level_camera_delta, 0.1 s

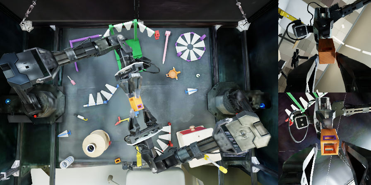R 9 602 -9, -32 -5 95, -78 -55 -29, 46. L -7 598 38, 30 4 -95, 54 -83 14, 32. Camera 857, 2 100 9, 100 -2 0

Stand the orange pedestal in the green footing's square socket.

R500500500500500500496 L500500500500500500468
